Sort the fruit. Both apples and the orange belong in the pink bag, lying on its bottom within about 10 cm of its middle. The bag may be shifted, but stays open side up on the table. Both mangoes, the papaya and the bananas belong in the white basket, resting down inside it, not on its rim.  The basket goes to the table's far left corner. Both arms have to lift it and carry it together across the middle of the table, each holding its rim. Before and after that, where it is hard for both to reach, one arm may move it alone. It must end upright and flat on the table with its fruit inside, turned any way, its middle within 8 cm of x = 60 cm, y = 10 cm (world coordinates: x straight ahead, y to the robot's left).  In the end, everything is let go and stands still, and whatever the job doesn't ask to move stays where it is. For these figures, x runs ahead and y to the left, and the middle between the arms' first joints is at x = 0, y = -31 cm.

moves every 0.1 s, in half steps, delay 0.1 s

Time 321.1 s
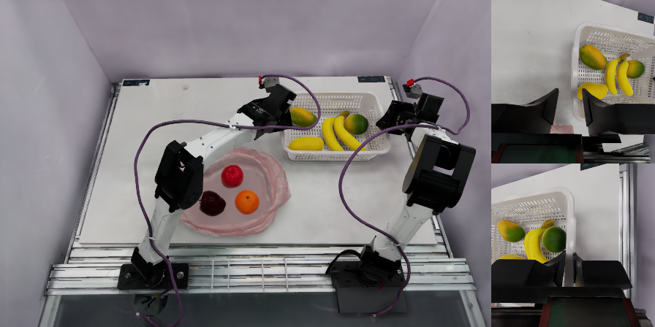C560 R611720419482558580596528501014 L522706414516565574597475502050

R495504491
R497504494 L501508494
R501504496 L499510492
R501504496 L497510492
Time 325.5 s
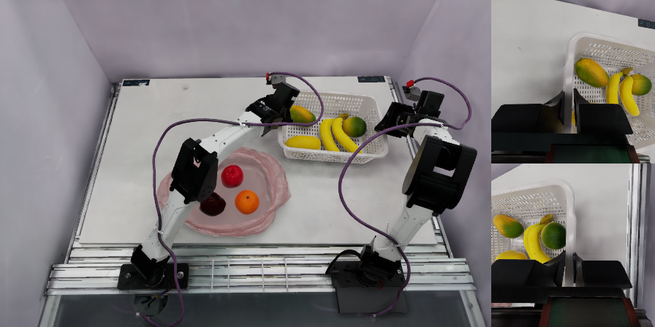C560 R608720414480566572594534495014 L527715425517563576598478497014

R512412534526496489490 L509454507508494487490
R512412534528496490490 L509454509508494487490
R514412534528496490490 L509454509508494487490
R511414536528496490490 L509456509508494487490
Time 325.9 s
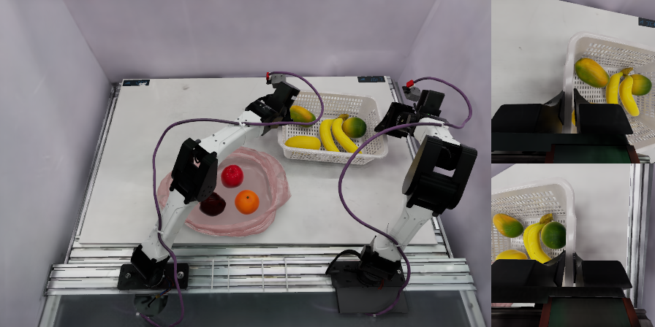C560 R608720414479568571594534494014 L527715425517563575598479496014

R511420536528496490490 L509460509510494487490
R508434533525496491490 L505468507508494489490
R504454527521496493490 L501478504505496493490
R499472522515496496490 L498484500
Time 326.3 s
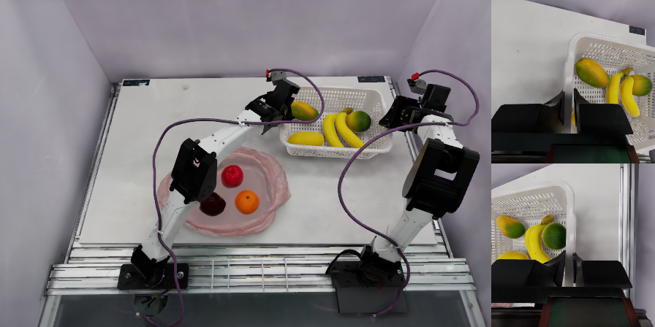C560 R610712416482563576595531496014 L529712426519560578596473497014

R496486516510496497490 L494486497
R494492513508496499490 L492488497
R495494509506496501490 L492490497
R495498507 L494492497
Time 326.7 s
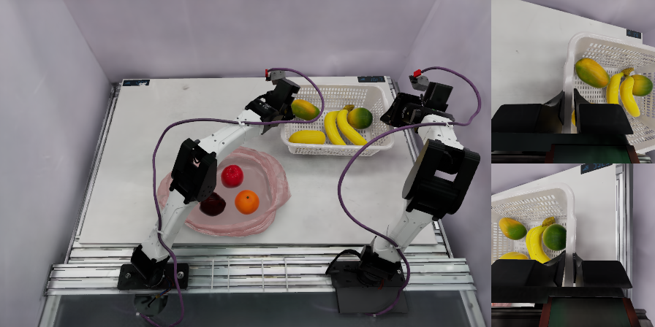C560 R610710418482560578595531498014 L529711427519559578596472498014

R497500504 L497496495
hold
R500506500 L499504496
R500506500 L500506498
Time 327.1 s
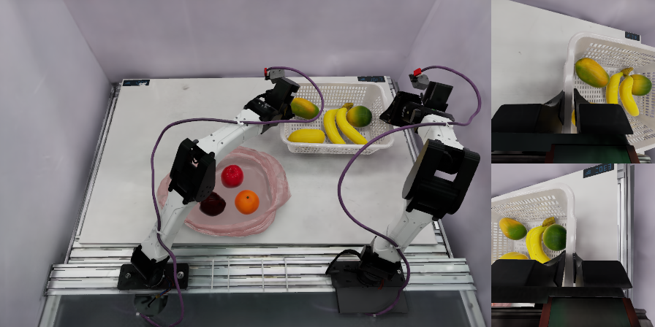C560 R610709418481559578595531500014 L528709427518559579596472498014

R502506500 L500506498
R502506500 L500506498
R500506500 L500506498
R502506500 L500506498
R502506500 L500506498
R502506500 L500506498
R481504506 L480506501
R460506509 L459506506
R427506516 L425504514
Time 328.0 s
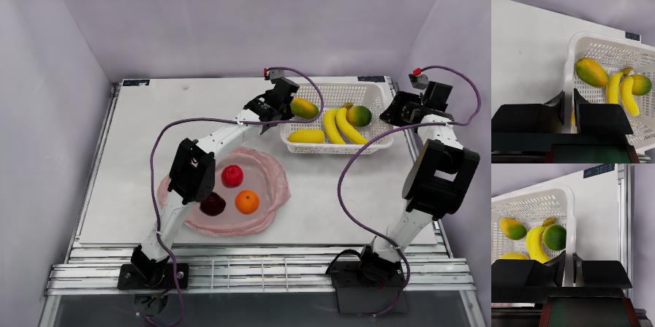C560 R609709419481559578595531500014 L527710426518559579596472499014

R402506521 L402500523500502502490
R382508520498504502490 L381498528
R372506519498506502490 L373496531502504500490
R368502518498506500490 L368492533504504499490
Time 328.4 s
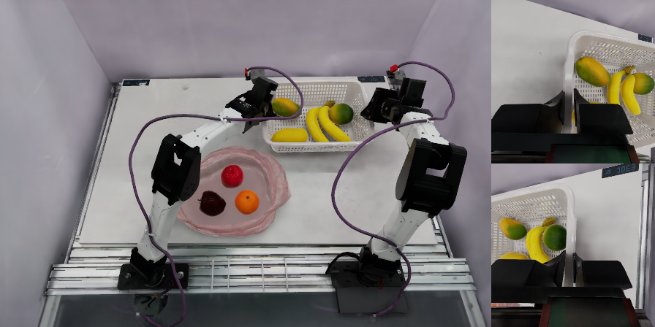C560 R590710424477559577595531504014 L508711428515561577596474503014

R369498516498508500490 L368490533506504499490
R369500516498508498490 L368490533506506499490
R371500517498508498490 L368492533506506497490
R368500520500506498490 L368492533506504497490
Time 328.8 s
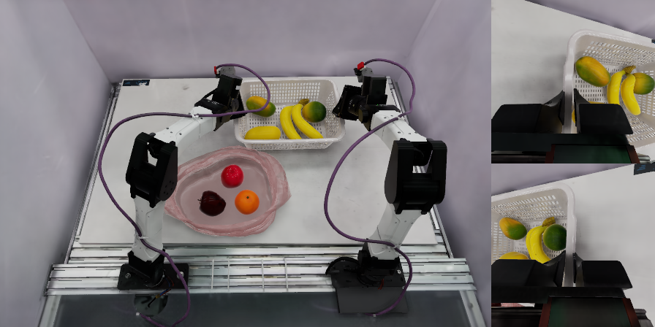C560 R570710426477560577595530505014 L488711430515562577596474503014

R365504526 L364492532508502497490
R364512524 L361496528506502499490
R362516522 L359500525
R362516518496504497490 L362500524
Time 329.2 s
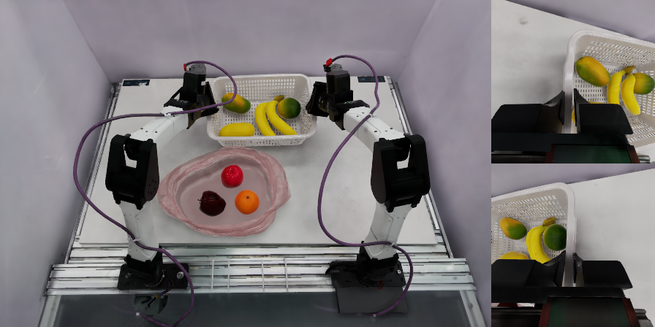C560 R547708430477558578595530506014 L466709433515561578596473503014

R365516516494504497490 L362500520504502499490
R369516510494504497490 L369502514
R376522505492506497490 L373506511
R385524500492506497490 L384506508502504498490
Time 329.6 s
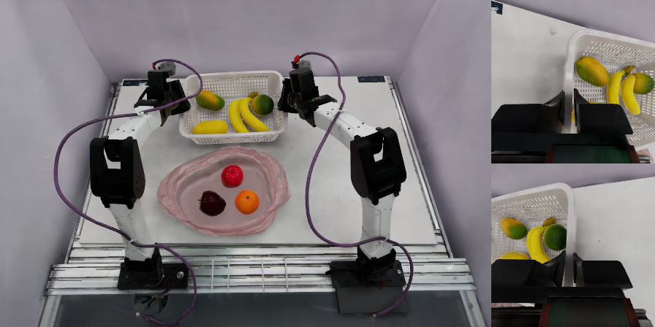C560 R524707434475557579595530508014 L443709435513560579596472505014

R391526499491506495490 L390508507
R402528497491506495490 L400510507500504498490
R410532494491508495490 L408512506
R426548492489510494490 L424524508498506498490
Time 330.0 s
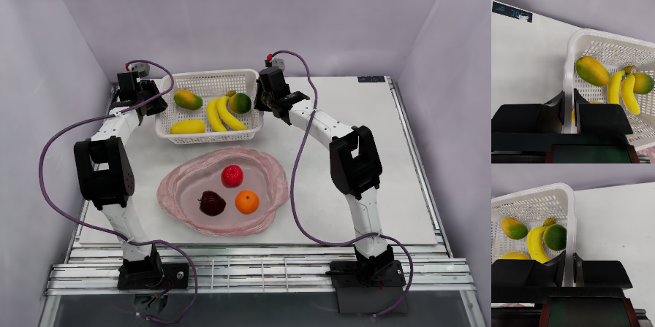C560 R503706435473556579595530511014 L421708435512559580596472507014

R439560492489510494490 L436536509498506498490
R463576493489512494490 L458554514498508498490
R481590491489512494490 L477572517498508498490
R501594492489512492490 L497576520499508496490
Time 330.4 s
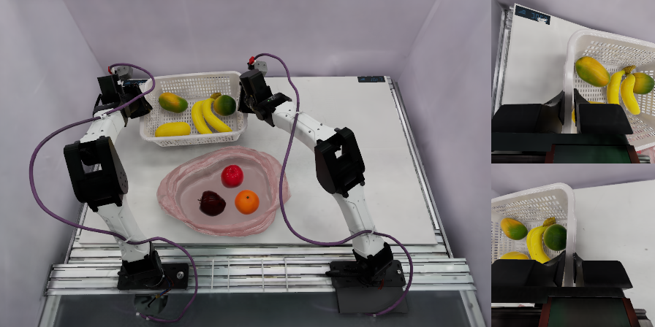C560 R493710435472556578594531512014 L411711434510560580596473508014

R509590495491512493490 L505574521501508496490
R511578493491512493490 L507560519501508496490
R511566493493512493490 L508548517501508496490
R511556493493510493490 L506538517503506496490
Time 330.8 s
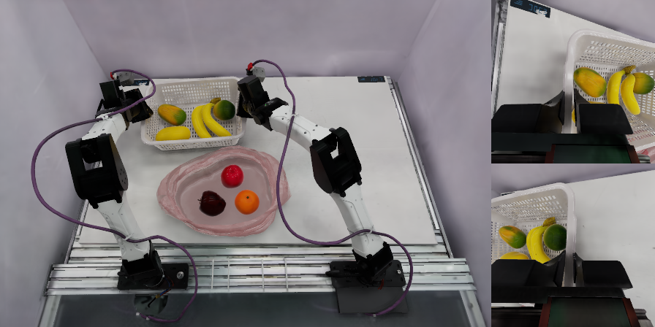C560 R492715435472557578594531511014 L411716434511560579596473508014

R511552491493510493490 L506534515503506496490
R511552491491510493490 L506534513501506496490
R511552491491510493490 L506534513499506496490
R511550491491510495530 L507532511499506496490
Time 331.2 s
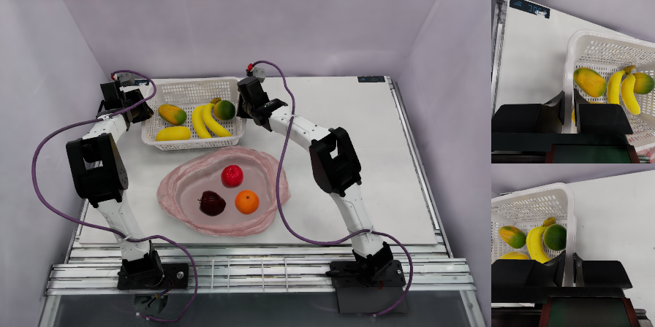C560 R493716435473556578595530511014 L411717435511559580596473507014

R509544491493508495531 L505522509
R507530493495506495528 L504512503
R519516507498510498500 L505506497
R534506521500512498500 L503506494
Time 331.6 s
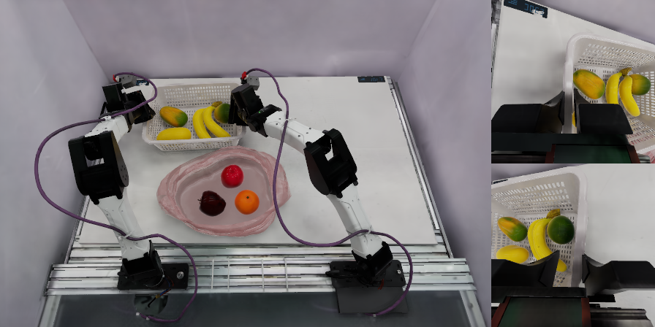C560 R488722431472560575595529512044 L411720437512558581596472505014

R535500521500512498500 L505506495
R532498520500510498500 L505506495
R524498515502508498500 L505506495
R513498508 L503506492
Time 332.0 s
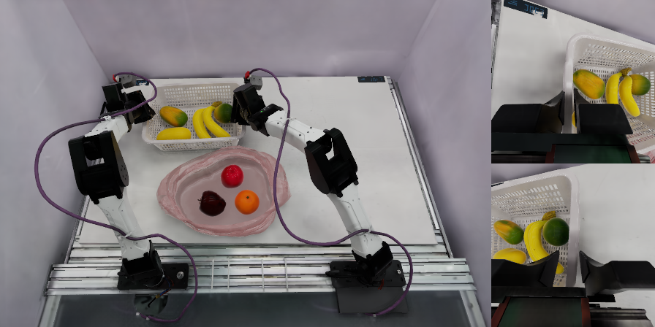C560 R492722433475560576595529508044 L411720437513558581596472505014

L503504492
R496498497 L503506492
R495500495 L503504492
R495500495 L503504494
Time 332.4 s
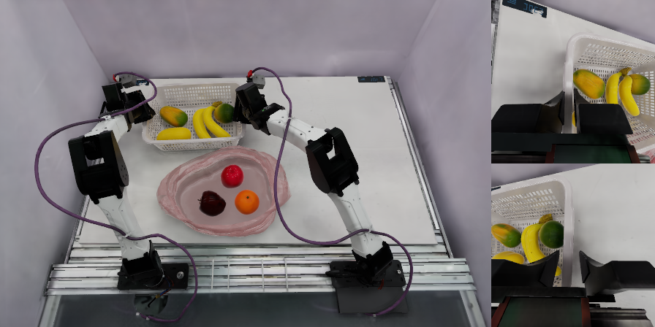C560 R493722434477560577596528506044 L411720437513558580596471505014

R494498497 L503504494
R494494499 L503504494
R494492499 L501504494
R496492501 L501504494
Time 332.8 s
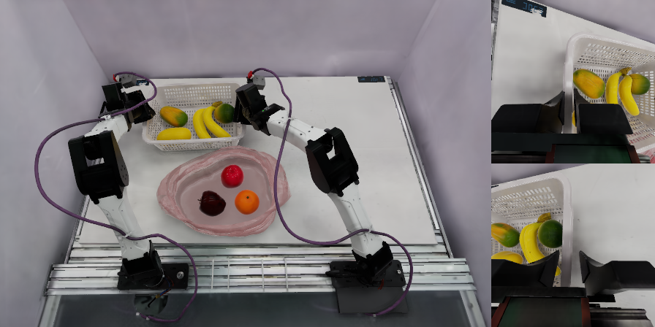C560 R494723434477560576596528506044 L411720437514558580596471505014

R496492501 L501504494
R498492502 L501504494
R498492502 L501504494
R498492502 L501504494
R498494502 L501504496
R502470488 L501504496
R507446477 L501504496
R514414459 L501504496
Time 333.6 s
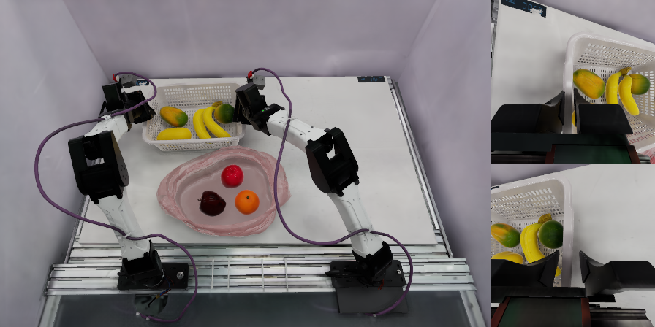C560 R494723433477561576596528506044 L411720437514558580596471505014

R519380448 L501504496
R518360444 L484504496498496500490
R519364446 L468502496498494500490
R521396450 L440502496498488500490
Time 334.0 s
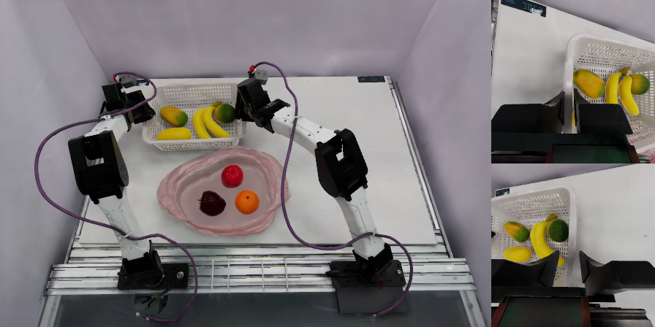C560 R495709428476559577595529508044 L411720437514558580596471504014

R523430453494502497500 L412500496498480502490
R519466462491502495500 L387500501500472502490
R516482472493502495500 L372500505501468504490
R511480481 L369500512503466505490
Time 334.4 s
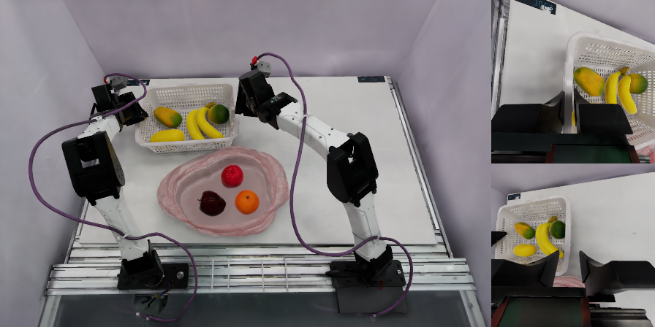C560 R497701423476560577596528508044 L401720434511560579594469510014

R508474487 L375500517503468506490
R506472489 L382500518503468506490
R506470489 L391500517505470507490
R503470490 L397500514505470507490
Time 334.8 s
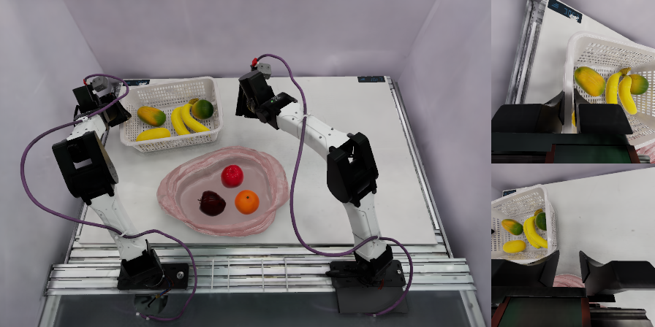C560 R498701422477561576596527507044 L387720435503561579593469520014

R503472494 L401500515505472507490
R500480498 L407502516505472507490
R500492502 L411504514503474506490
R497500504 L423504514503476506490
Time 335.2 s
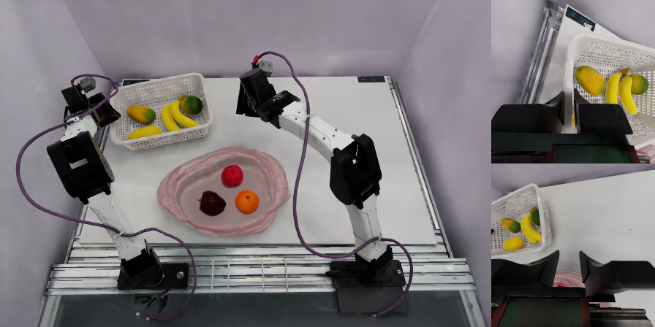C560 R498697421477560577596528507044 L378720435498560580591469526014

R497502504 L432504513503476506490
R497502504 L442504510503478506490
R497506504 L452504512503480506490
R497506504 L454504510503482506490
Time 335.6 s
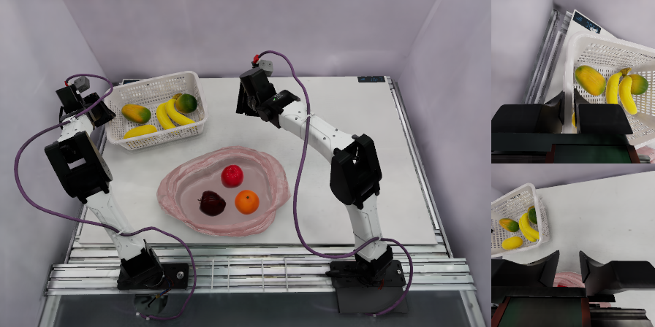C560 R498696421477560577596528507044 L375720435496560580591468528014

R498506502 L454504510503482506490
R498508502 L456504510503482506490
R500510502 L456504510503482506490
R500510502 L458504510503482506490
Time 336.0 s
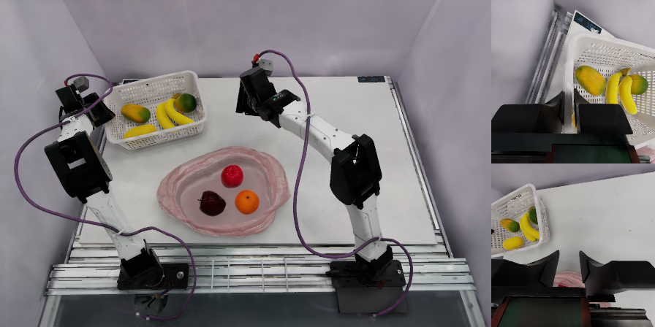C560 R498696421477559577596529507044 L374720435495560580590468529014

R500510502 L467504508503486506490
R500510502 L475504505503490506531
R500510502 L484504502501494506531
R500510502 L490504501499498506528
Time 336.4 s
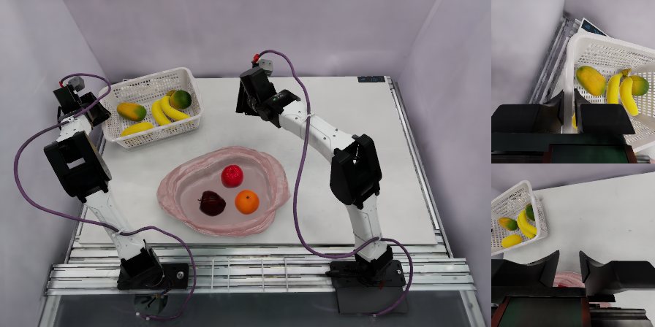C560 R498696421477559577596529507044 L368721436487560579588471537042

R500510502 L503494505
R500510502 L513486508504508501500
R500510502 L513486508504508501500
R500506500 L513486508504506501500
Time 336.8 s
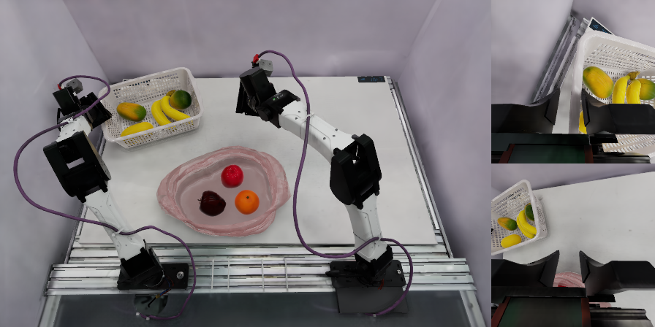C560 R498697422477560577596528507044 L367723435486561578588471538044

L511488508504506501500
L509488505504506501500
L507488505504504501500
L506490503
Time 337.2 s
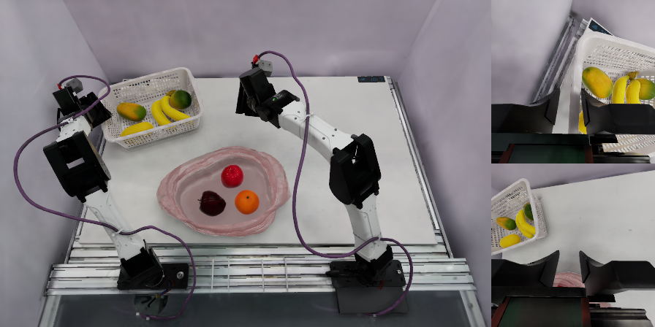C560 R498697422477560577596528507044 L367722436486560579588471537044

L504492501
L504492501
L504494501
L502494498
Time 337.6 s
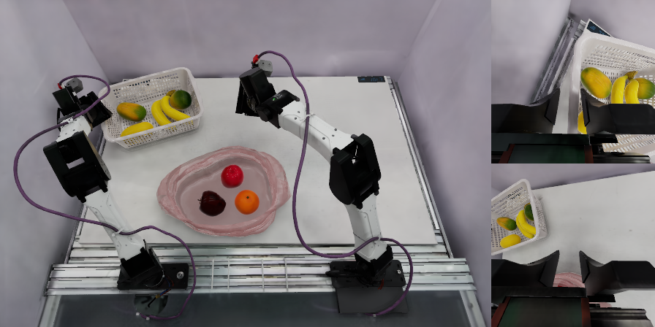C560 R498697422477560577596528507044 L368722436487559580588471536044

L502496498
L502496498
L502496498
L502496498
L502496498
L502496498
L502496498
L502496498
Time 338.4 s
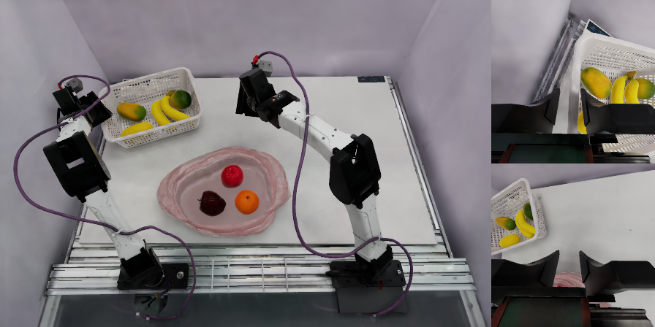C560 R498697422477560577596528507044 L368722436487559580588471536044

L502496498
hold
hold
hold
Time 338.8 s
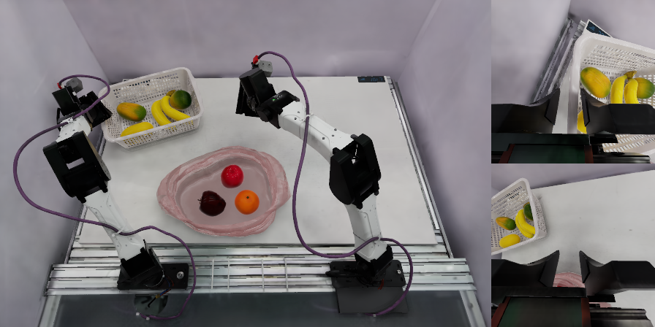C560 R498697422477560577596528507044 L368721436487559580589471536044

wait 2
L502478488
L502454474
L504422458
L504400444
L500404439
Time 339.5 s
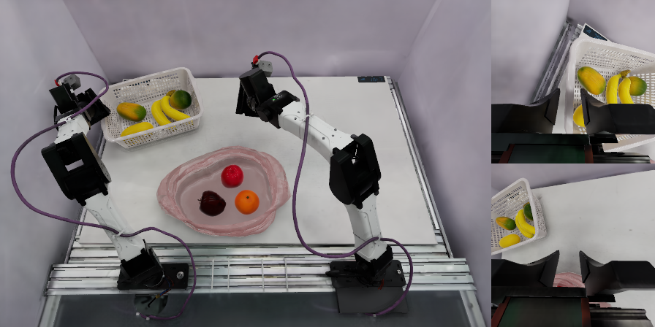C560 R498697422477560577596528507044 L369713434486557581589471535044

L502424438492502497500
L496456441489500494500
L493476445487500492500
L491492460487500492500
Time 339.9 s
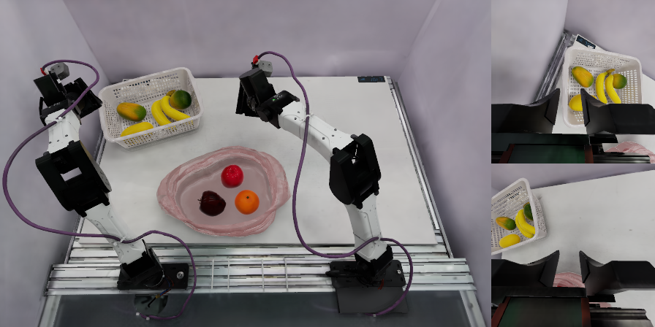C560 R498697422477560577596528507044 L371697427486556582590472534044

L491498475491500495500
L490498485494500497500
L487496490
L487494492
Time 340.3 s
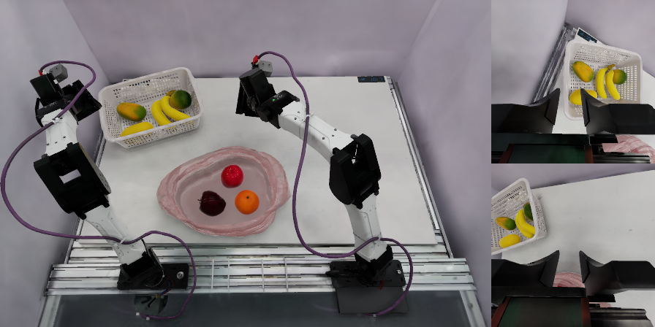C560 R498697422477560577596528507044 L371697424488558580589471535044

L487494492
L487492494
L490494497
L496500499
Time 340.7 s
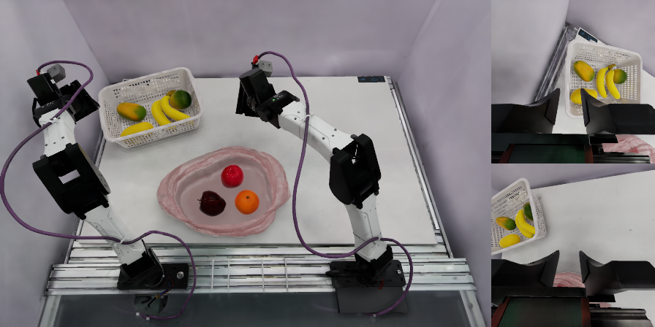C560 R498697422477560577596528507044 L370696423487559580589471535044

L500504502
L502506502
L502506502
L500506502
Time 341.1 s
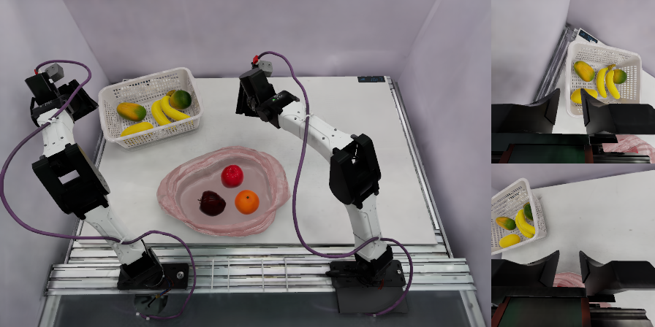C560 R498697422477560577596528507044 L370695423488559580589471535044

L500506502
L500506502
L500506502
L500506502
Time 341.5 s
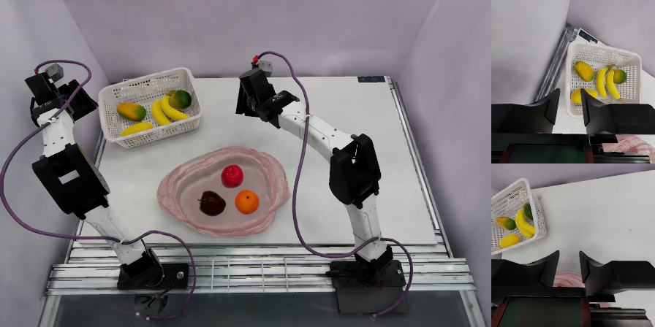C560 R498697422477560577596528507044 L370695423488559580589471535044

L500506502
L500506502
L500506502
L500506502
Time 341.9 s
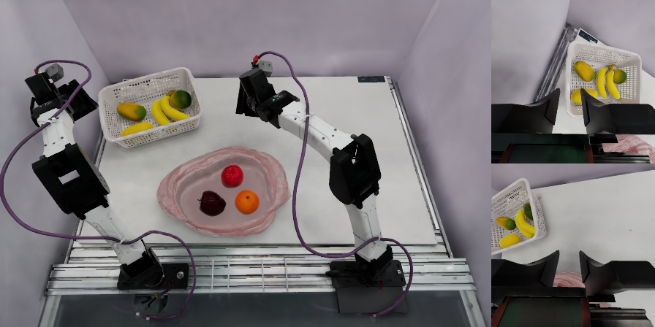C560 R498697422477560577596528507044 L370695423488559580589471535044

L500504502
L500504502
L500504502
L500504502
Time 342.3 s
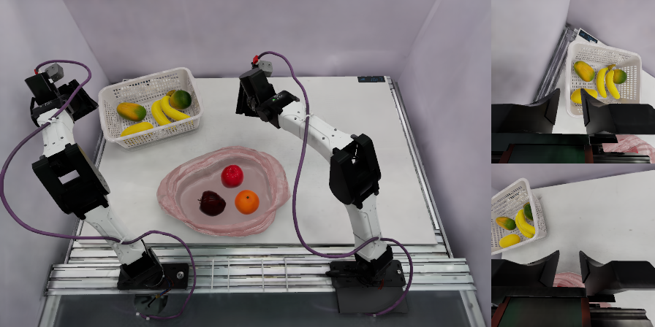C560 R498697422477560577596528507044 L370695423488559580589471535044

L500504502
L500504502
L500504502
done
